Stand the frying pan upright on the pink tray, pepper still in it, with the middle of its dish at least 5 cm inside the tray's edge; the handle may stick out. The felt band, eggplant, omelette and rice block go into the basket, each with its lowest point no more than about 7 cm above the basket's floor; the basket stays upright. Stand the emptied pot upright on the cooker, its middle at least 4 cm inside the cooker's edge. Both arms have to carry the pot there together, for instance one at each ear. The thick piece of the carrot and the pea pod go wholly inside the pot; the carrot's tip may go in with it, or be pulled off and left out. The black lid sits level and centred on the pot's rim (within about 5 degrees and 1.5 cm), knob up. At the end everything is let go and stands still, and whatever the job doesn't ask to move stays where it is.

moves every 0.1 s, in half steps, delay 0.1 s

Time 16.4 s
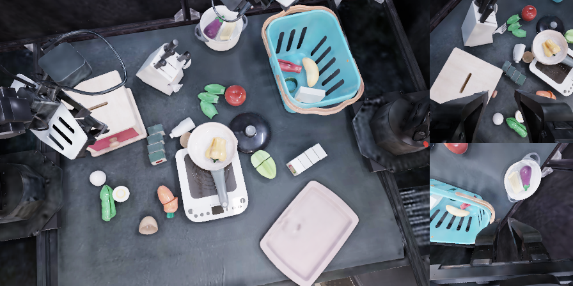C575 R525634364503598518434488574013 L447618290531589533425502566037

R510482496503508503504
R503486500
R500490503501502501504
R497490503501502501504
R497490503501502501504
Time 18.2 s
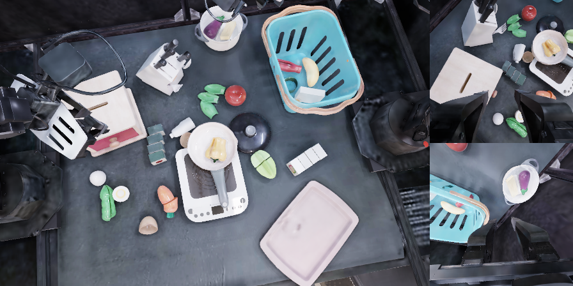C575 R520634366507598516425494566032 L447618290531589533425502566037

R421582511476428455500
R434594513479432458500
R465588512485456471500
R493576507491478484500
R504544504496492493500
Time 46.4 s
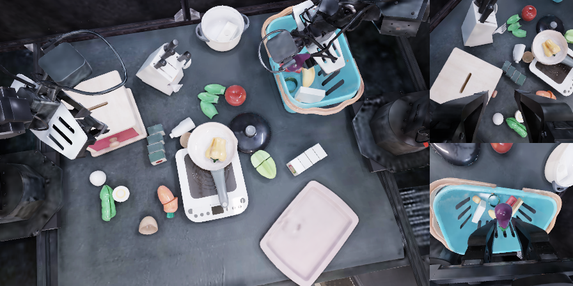C575 R549646335497599514459486590029 L447618290531589533425502566037

R509596498498500491500
R509564498498500491500
R510542496496500493500
R512530495496500493516
R510526496498500491516
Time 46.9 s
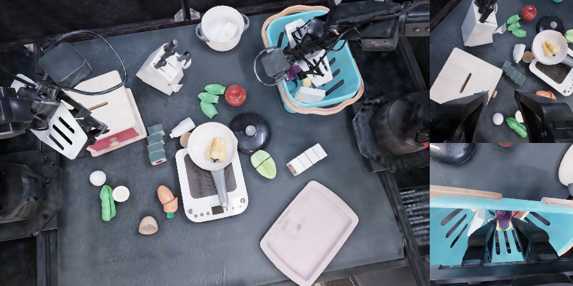C575 R549657335496599514459485590032 L447618290531589533425502566037

R511526498498500491510
R511526498496500490500
R509518498498500494500
R506510498
R503504500
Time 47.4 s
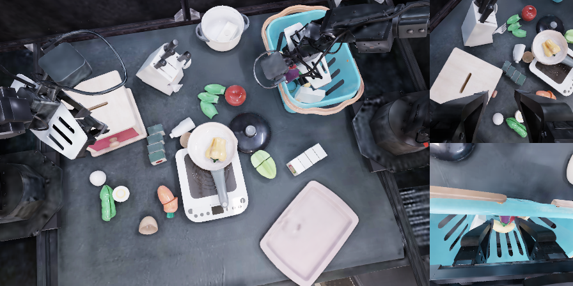C575 R550660335499599513459487590044 L447618290531589533425502566037

hold
hold
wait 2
R494456502501500501500
R487412506502500506500
R472368519501494504500
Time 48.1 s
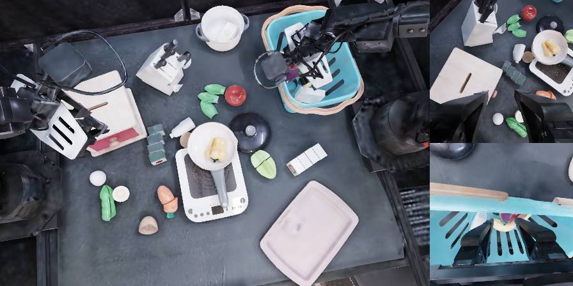C575 R550657335500599513459488590044 L447618290531589533425502566037

R461350529500488500500
R439376554495480491500
R420406573493472483500
R420452576491472481500
R426474568491474484500
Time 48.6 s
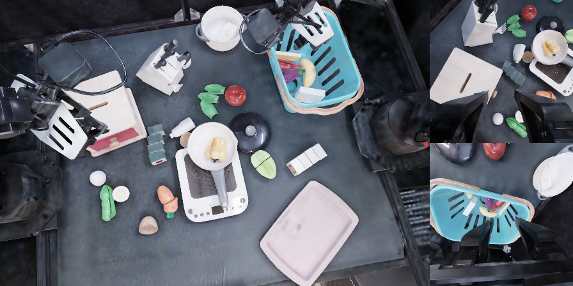C575 R539634344506599510445495583044 L447618290531589533425502566037

R419490574491472484500
R410496582491468481500
R401518593490464480500
R396534597490462480500
R416570580494470484500
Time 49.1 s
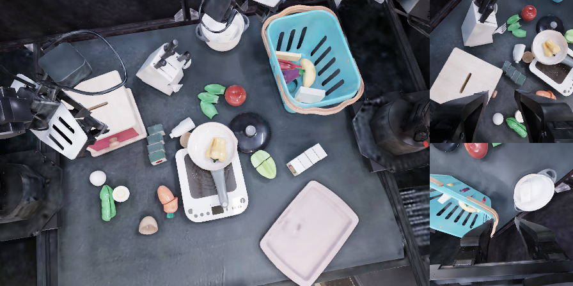C575 R519637361520598505425512565044 L447618290531589533425502566037

R438594563496478490500
R462586539499488496500
R480568523
R491526514
R495498510
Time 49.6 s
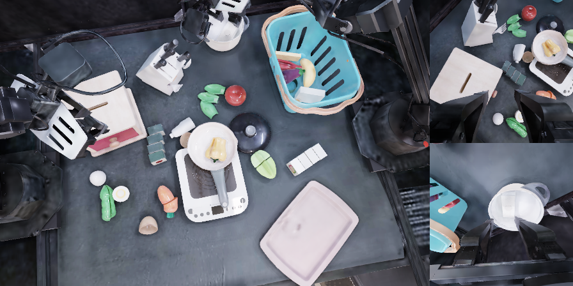C575 R509658370528596505419521555044 L447618290531589533425502566037

R500486506
R501484504
R502484506
R502482506
R501482504
R500482503
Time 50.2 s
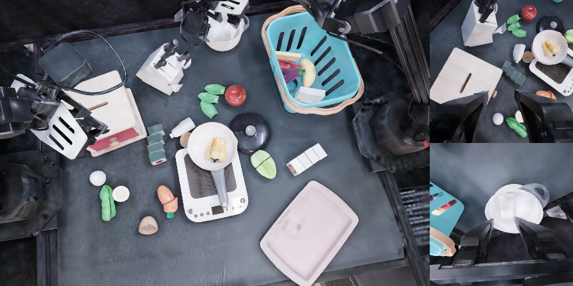C575 R509660371528596505419520555044 L447618290531589533425502566037

R499484501
R499486501
R499490501
R499494501
hold
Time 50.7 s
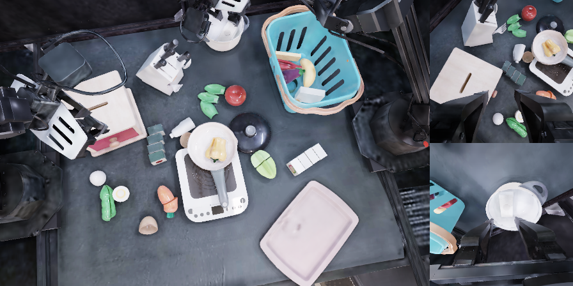C575 R509658371527596505419519555044 L447618290531589533425502566037

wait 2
R500514503501498501500
R500532506503496503500
R500544506
R501544501
R503542500
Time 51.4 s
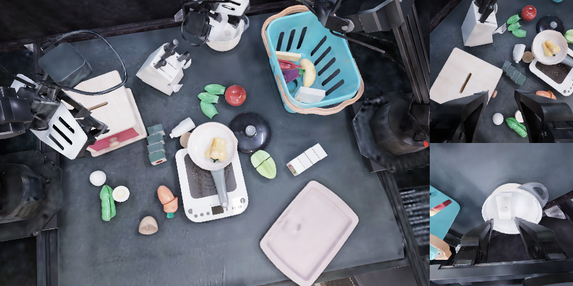C575 R509661372525597507417517554044 L447618290531589533425502566037

R504544499
R504544499
R506548498
R507542496498502494500
R507534496498502494500
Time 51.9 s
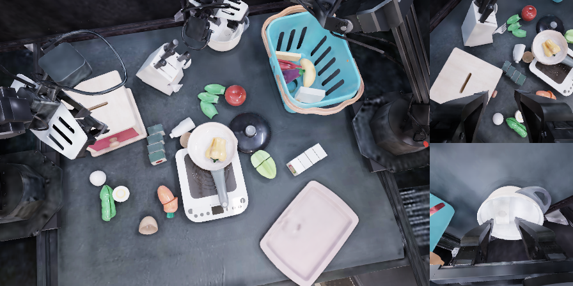C575 R508665372523597508417515553044 L447618290531589533425502566037

R507526496
R507526496
R504524496
R506524495
R503518497497502497494
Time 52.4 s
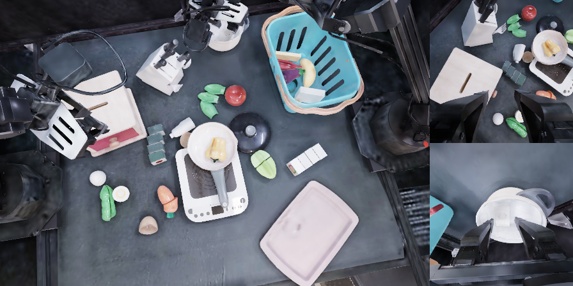C575 R509668372524597508417517553044 L447618290531589533425502566037

R503512497499500499494
R501504499500500500488
R500502500500500500488
R500498500500500500488
R500500500500500500488
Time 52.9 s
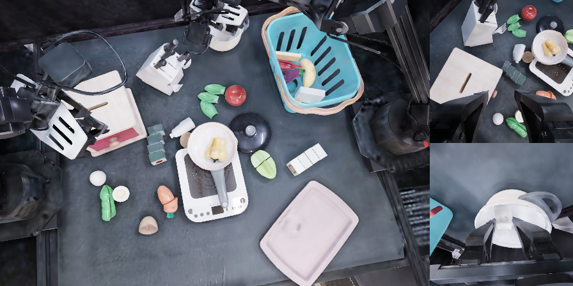C575 R509670372526596507418518554034 L447618290531589533425502566037

R500498500500500500494
R500498500500500500494
R500498500500500500494
R499498501500500500504
hold
hold
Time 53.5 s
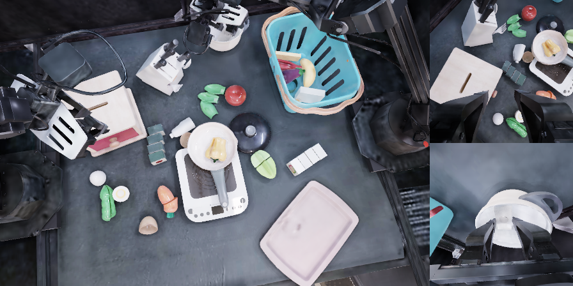C575 R509669372526596507418518554034 L447618290531589533425502566037

hold
hold
hold
hold
hold
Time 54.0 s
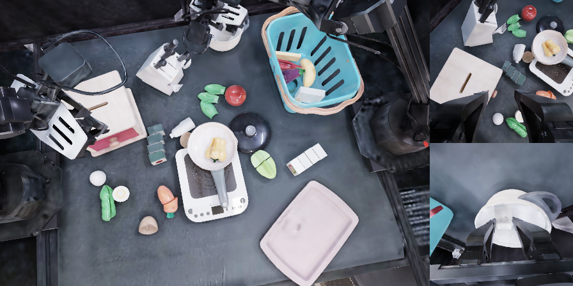C575 R509669372526596507418518554034 L447618290531589533425502566037

R494458502501500504500
R490416506504500507500
R497372503504502507500
R506342500504502507500
R531344486505506509500
R555356478504512510500
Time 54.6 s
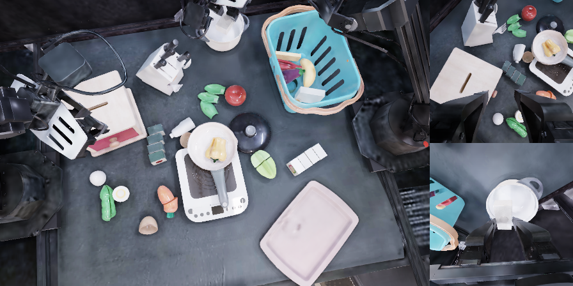C575 R509651372524597507418516555034 L447618290531589533425502566037

R573386471505516512500
R584414466502518511500
R582442465504518510500
R577458467504518510500
R593474460506522513500
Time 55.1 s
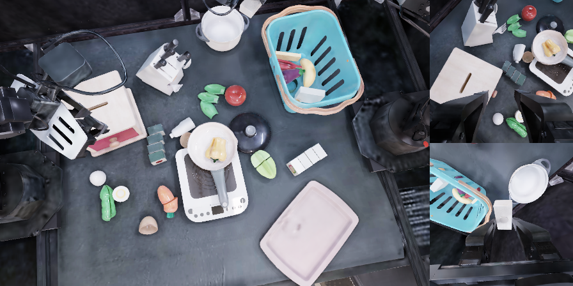C575 R524630366518598508425508565034 L447618290531589533425502566037

R611482453509526519500
R603498457509524516500
R587516463506520513500
R582546463506518510500
R586564461508520512500
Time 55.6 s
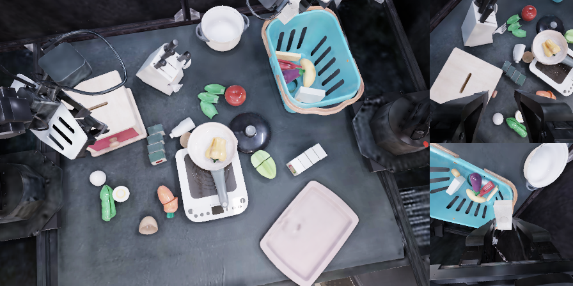C575 R545628357507599512437495577034 L447618290531589533425502566037

R579598465506520510500
R566624471505516509500
R542632481503510503500
R525624489
R512604492
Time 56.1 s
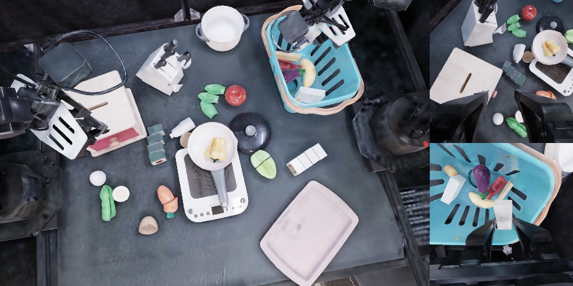C575 R557648352501599517447486584034 L447618290531589533425502566037

R509588492
R507556493
R509534492
R509520492496500496514
R509518492496500496511
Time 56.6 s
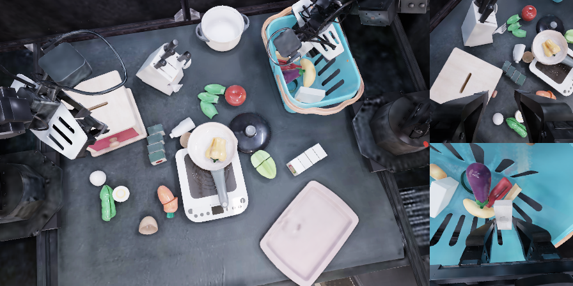C575 R557659353501598518447485584035 L447618290531589533425502566037

R509518492496500496507
R509516492
R507512493
R504508496
R503506497
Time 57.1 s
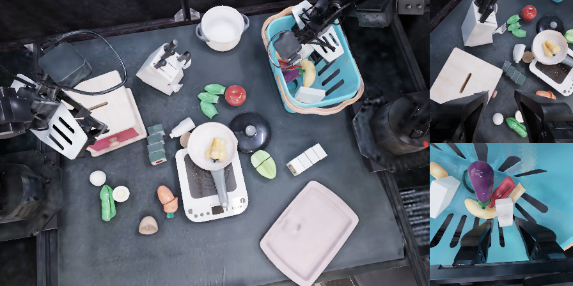C575 R558661352502599516447487584044 L447618290531589533425502566037

hold
hold
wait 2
R494456505503500503500
R490412509505500506500
R476370491504492507500
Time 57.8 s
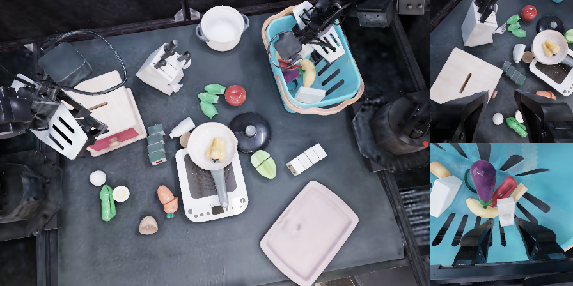C575 R559658351503599516447488584044 L447618290531589533425502566037

R471352473502486506500
R452374428499472501500
R436400397496460498500
R423434373495450497500
R419456366495448497500
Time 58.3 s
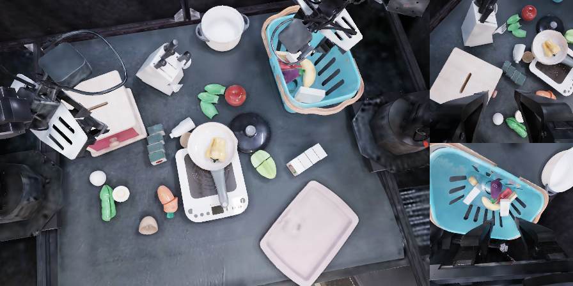C575 R551635339500599514434489575044 L447618290531589533425502566037

R416468363495446497507
R415474362495448497507
R416474363496448498500
R415472362494448500500
R412472361494448500500
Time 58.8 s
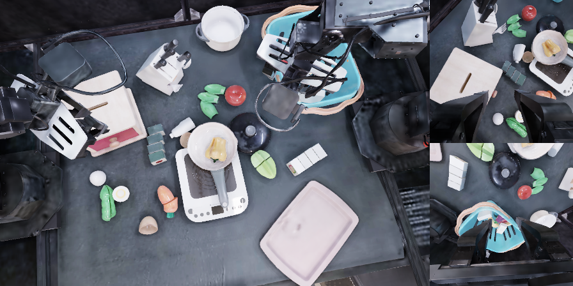C575 R534630309499600510410495543051 L447618290531589533425502566037

R412472361494448500500
R412480359494446500500
R414488357493446501500
R418510359493448501500
R419526363493450501500
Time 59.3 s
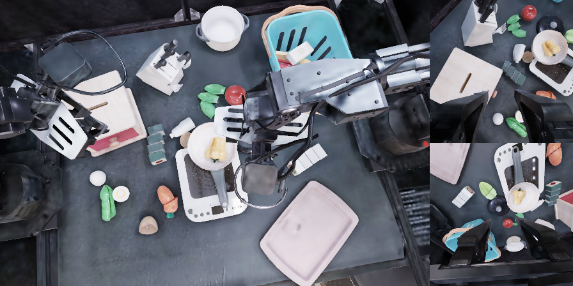C575 R517628279499600505400499506051 L447618290531589533425502566037

R433560385493458501500
R446586406494466502500
R464584441496480504500
R479568468497488505500
R491534484498494504500
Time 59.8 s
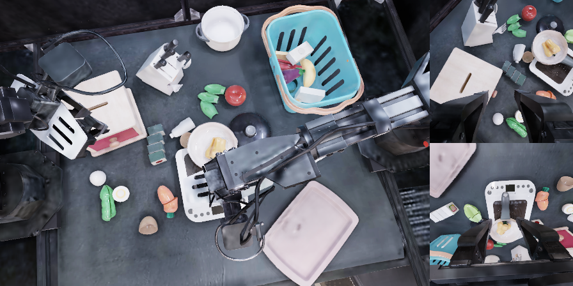C575 R505645260500600502402500481051 L447618290531589533425502566037

R498510489
R499492490
R502490490
R501490492
R501490492
R500490494
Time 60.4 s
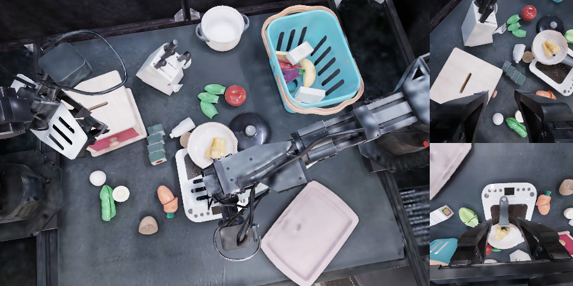C575 R505650259499600502402500480051 L447618290531589533425502566037

R499490496
R499490499
R497490497
R499490499
R497492500
R497494500
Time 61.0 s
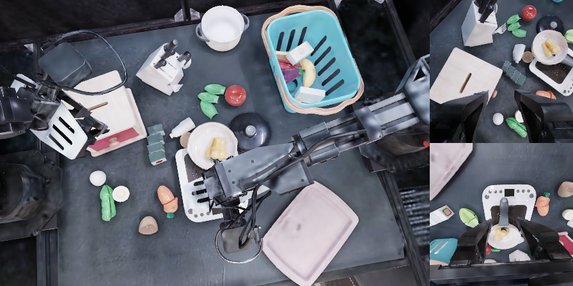C575 R505649259499600502402499479051 L447618290531589533425502566037

R497496500
R497496500
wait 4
R497516505500502500500
R495532510499504499500
R499548511
R504558510
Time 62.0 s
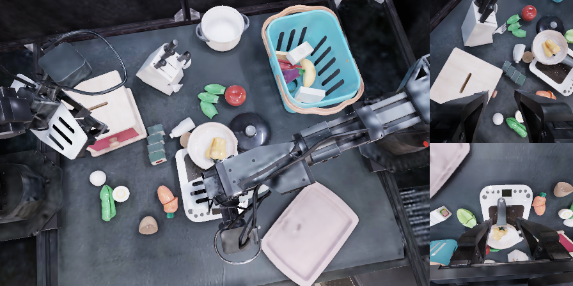C575 R504649258496600501402496479051 L447618290531589533425502566037

R506560510500504494500
R508556509500502494500
R509554510502502493500
R509552510503502495500
R509542510503502495500
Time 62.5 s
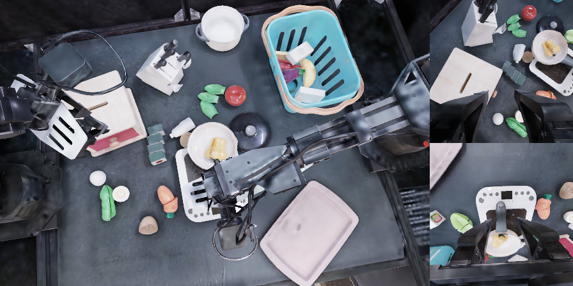C575 R503656258496600500402496479051 L447618290531589533425502566037

R511532509502502493500
R509526508502502493500
R511524509502504493500
R509522508502504493460
R509522508502502493460
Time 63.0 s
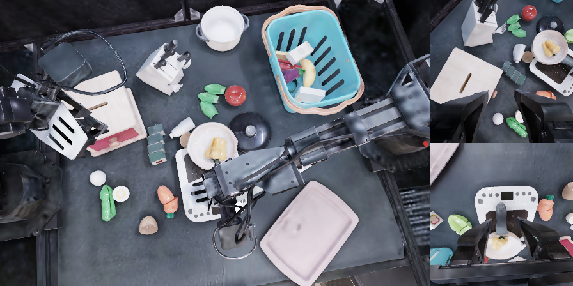C575 R503658259496600500402496479044 L447618290531589533425502566037

R507518507502502496462
R505512506500502497480
R504510507500502497480
R501506507501502499480
R501504507
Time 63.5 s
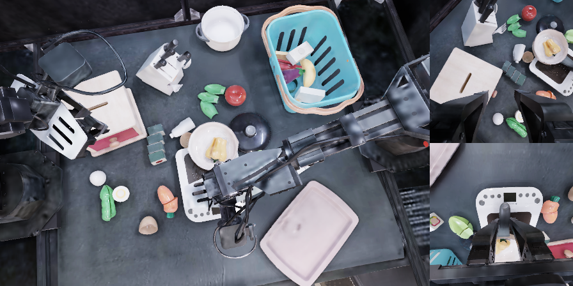C575 R504660259498600500402498480020 L447618290531589533425502566037

R500502506
hold
hold
hold
R499496496
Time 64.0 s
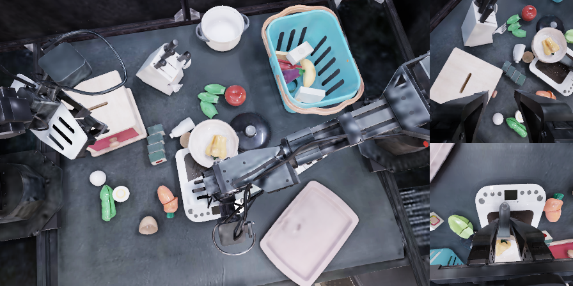C575 R504661260498600501402498481020 L447618290531589533425502566037

R502496493
R502496493
R500496494
R500496494
R500496494
R500498494
R499498496
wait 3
R502460493498496504490
R505420488498492507490
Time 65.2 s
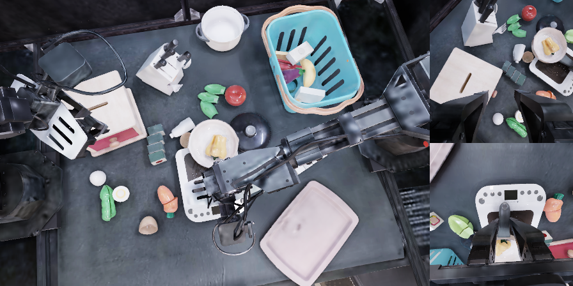C575 R504661260498600501402499481020 L447618290531589533425502566037

R543408470498478507490
R579416460498464507490
R614444450500456503490
R629464450501452499490
R632480453503452497490
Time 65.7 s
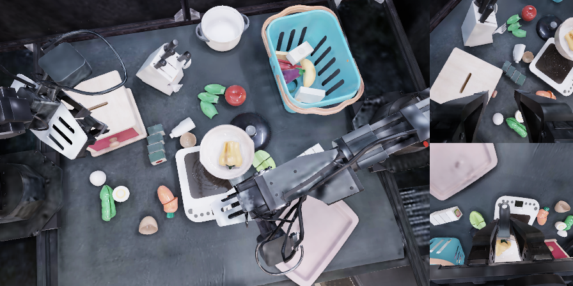C575 R519645252495600499408495460020 L447618290531589533425502566037

R633490454504452496490
R633500454504452496490
R633508454503450497490
R629516456503450497490
R626520455503452497490
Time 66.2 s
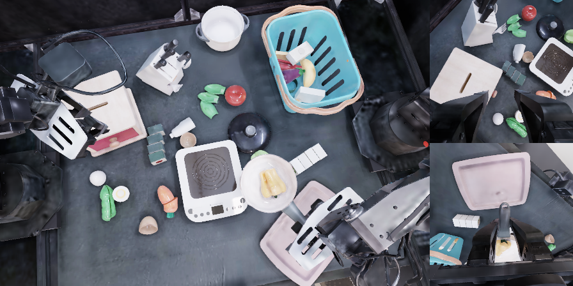C575 R549643240497600499429497430020 L447618290531589533425502566037

R610526462503458497490
R594528468503464500490
R585536473503466500490
R584544471503466500490
R580570472503468497490
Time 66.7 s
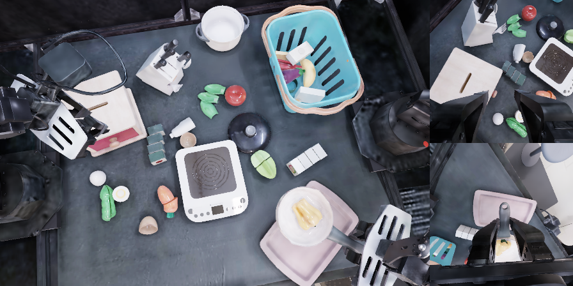C575 R572647231497600498453497412020 L447618290531589533425502566037

R577592475504470499490
R548598487504480499490
R526592499504490499490
R505574509
R499562511
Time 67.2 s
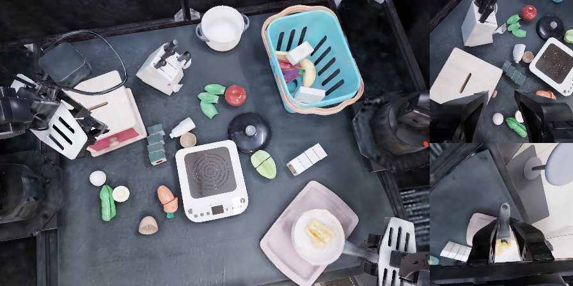C575 R584662225497600497468496405020 L447618290531589533425502566037

R499540511
R501526513
R501518513
R499516514506500498490
R501516513506500498521
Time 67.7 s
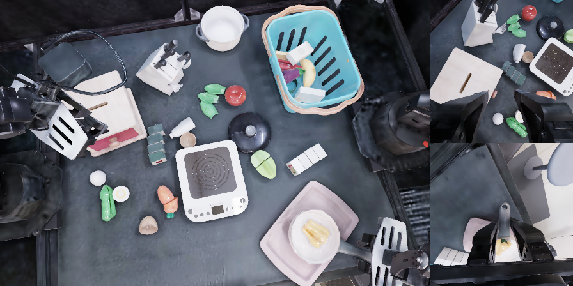C575 R584667225497600497468496405020 L447618290531589533425502566037

R499514511504500499521
R501512510504500499517
R498506507
R498504504
R498502504
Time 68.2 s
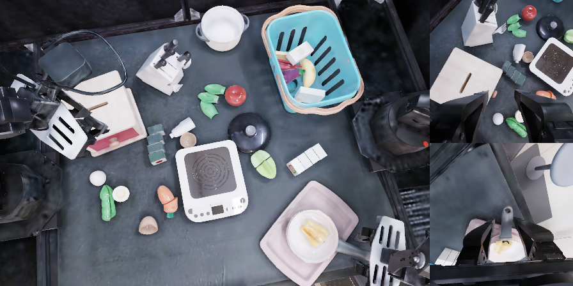C575 R584669226498600499468498405039 L447618290531589533425502566037

hold
hold
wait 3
R496458493497500503500
R492414485493500504500
R481380514490506504500
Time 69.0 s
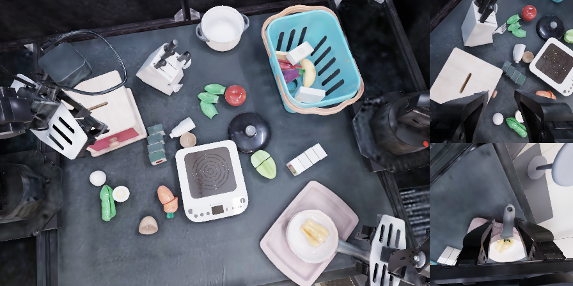C575 R584666227498600499468499405039 L447618290531589533425502566037

R472370546490512504500
R459394592493520501500
R454422620493526501500
R453446637493528498510
R454456642495530497510
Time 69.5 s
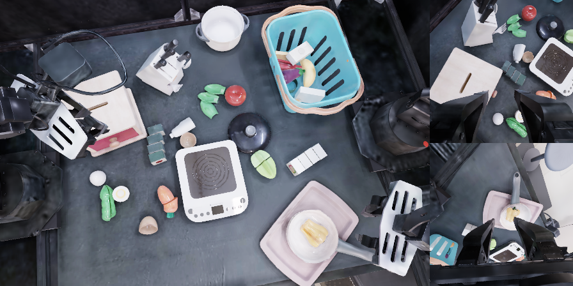C575 R576644244495600494457492410041 L447618290531589533425502566037

R456462643495530497506
R456464640495530497500
R454464639493530498500
R453464637493532498500
R449464636492532499500 L514494528501520504500
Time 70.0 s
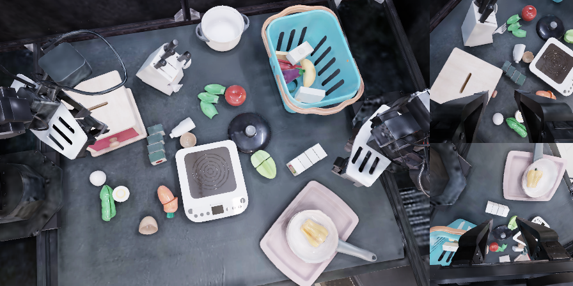C575 R565635276494599490440489421049 L447618290531589533425502566037

R443460635490532501500 L529486557504540507500
R440462638489530502500 L547472602505558509514
R439466639490530501500 L560466626506570510514
R440472641490532501500 L568468637508578509509
R440474641490530504500 L571470638508580509500
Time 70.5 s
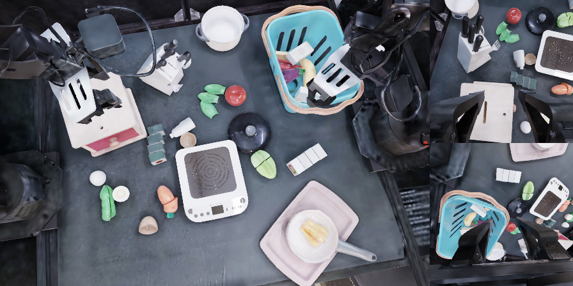C575 R554628307490599486424484438049 L456616307534591522462493592049

R440476644491530505500 L572478636509582508500
R439478642491530505500 L572486636509584508500
R442482628493526504500 L566498626510578505500
R449486617494524505500 L558504617511572501500
R454490605494520505500 L548510597510560499500
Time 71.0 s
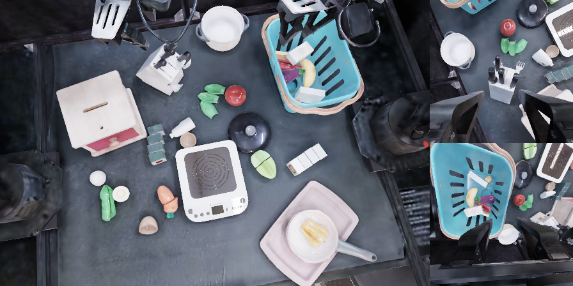C575 R542625337485597483412479457049 L472616336535594504529485595049

R457492597495520507500 L542512583510550496500
R449502609495522507500 L547528587512554495500
R443510625495526507500 L555546596513562497500
R438540627494528505500 L554572591513556497500
R440562620494526505500 L552588580510550496500
